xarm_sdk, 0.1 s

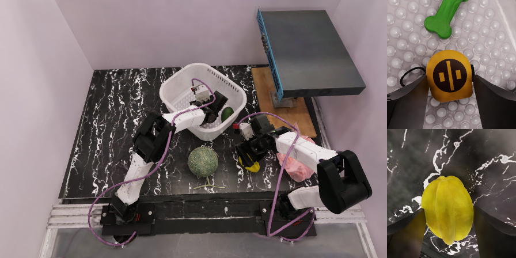R 202 -179 38, 17 35 -92, 63 -76 -17, 57. L 444 -2 35, 73 14 -67, 27 -96 10, 56. Camera -173 38 957, 50 1 -87, -2 -100 -2
right.set_servo_cartesian([202.4, -178.8, 38.0, -169.5, -20.3, 35.8])
right.set_gripper_position(562)
left.set_servo_cartesian([443.5, -2.3, 35.4, 171.6, -47.3, 22.1])
left.set_gripper_position(548)

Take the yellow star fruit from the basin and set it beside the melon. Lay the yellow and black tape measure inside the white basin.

right.set_gripper_position(164)
left.set_servo_cartesian([447.5, 3.7, 39.2, 172.0, -49.2, 22.9])
left.set_gripper_position(142)
